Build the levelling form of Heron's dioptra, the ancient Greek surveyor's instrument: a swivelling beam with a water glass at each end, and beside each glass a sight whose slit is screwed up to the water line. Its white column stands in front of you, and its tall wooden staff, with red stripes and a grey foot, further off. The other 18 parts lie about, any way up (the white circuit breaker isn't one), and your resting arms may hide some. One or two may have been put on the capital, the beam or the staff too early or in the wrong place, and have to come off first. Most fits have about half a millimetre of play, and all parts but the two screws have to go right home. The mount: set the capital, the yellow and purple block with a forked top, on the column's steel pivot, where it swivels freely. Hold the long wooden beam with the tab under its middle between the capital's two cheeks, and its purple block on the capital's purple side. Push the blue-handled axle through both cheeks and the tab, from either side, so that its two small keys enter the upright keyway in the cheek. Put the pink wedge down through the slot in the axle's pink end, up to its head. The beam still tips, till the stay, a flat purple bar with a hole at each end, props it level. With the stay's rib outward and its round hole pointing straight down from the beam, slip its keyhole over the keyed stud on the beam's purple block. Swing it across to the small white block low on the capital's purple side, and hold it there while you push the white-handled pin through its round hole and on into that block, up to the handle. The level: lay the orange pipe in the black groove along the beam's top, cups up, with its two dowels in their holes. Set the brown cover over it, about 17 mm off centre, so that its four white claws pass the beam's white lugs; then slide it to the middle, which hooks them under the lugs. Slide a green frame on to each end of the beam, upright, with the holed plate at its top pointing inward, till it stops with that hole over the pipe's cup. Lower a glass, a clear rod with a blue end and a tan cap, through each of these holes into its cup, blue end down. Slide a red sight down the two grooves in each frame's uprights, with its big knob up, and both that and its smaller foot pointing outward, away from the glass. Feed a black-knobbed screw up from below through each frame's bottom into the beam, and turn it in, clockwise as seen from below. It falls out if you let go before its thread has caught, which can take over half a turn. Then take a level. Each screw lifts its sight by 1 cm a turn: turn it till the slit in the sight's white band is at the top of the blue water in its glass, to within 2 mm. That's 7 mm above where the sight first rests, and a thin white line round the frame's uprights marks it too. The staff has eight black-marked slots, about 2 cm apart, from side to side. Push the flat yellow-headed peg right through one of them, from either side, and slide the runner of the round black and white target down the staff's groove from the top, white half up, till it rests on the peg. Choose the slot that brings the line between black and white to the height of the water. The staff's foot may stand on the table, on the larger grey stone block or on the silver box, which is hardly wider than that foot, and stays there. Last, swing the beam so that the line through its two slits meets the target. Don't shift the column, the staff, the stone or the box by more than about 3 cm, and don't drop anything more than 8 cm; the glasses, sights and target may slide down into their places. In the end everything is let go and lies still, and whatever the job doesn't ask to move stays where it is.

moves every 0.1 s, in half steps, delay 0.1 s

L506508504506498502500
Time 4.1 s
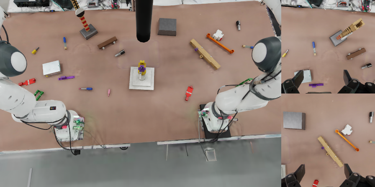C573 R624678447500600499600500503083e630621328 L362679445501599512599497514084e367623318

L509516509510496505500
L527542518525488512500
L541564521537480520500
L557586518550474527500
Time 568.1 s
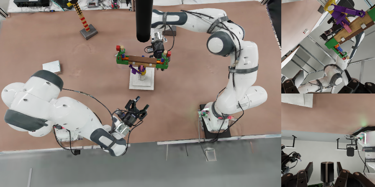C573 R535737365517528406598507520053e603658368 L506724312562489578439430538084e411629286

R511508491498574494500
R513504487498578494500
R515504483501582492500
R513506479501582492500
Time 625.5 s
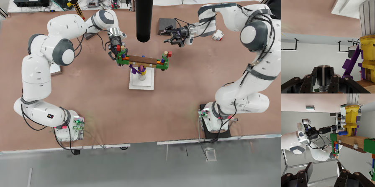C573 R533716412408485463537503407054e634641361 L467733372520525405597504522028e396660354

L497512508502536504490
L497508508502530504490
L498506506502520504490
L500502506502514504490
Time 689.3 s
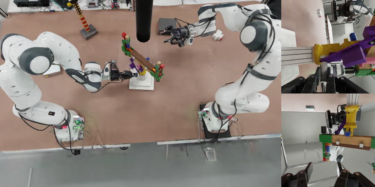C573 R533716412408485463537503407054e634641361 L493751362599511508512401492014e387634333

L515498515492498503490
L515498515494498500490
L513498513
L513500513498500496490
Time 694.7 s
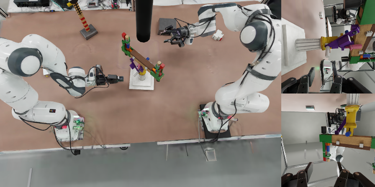C573 R533716412408485463537503407054e634641361 L469750354599510510511401494040e379628327

L493492488
L493494488
L493494488
L493494492
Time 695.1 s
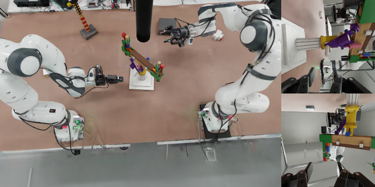C573 R533716412408485463537503407054e634641361 L469750353599510509511401493040e379628326

L494494496
L496496498
hold
hold
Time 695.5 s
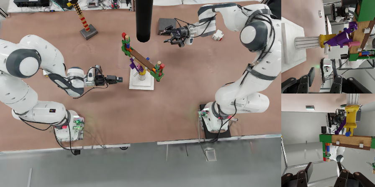C573 R533716412408485463537503407054e634641361 L468749352599510508511401492040e378627325

hold
hold
hold
hold
hold
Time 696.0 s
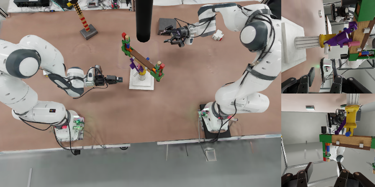C573 R533716412408485463537503407054e634641361 L468749352599510508511401493040e378627325

hold
hold
hold
hold
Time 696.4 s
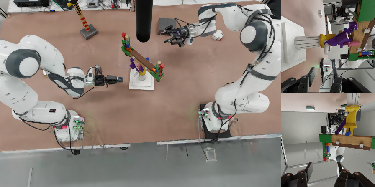C573 R533716412408485463537503407054e634641361 L468749352599510508511401493040e378627325

hold
hold
hold
hold
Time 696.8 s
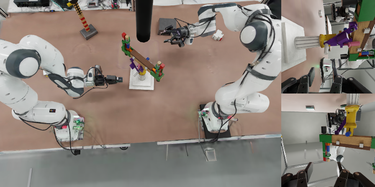C573 R533716412408485463537503407054e634641361 L468749352599510508511401493040e378627325

done
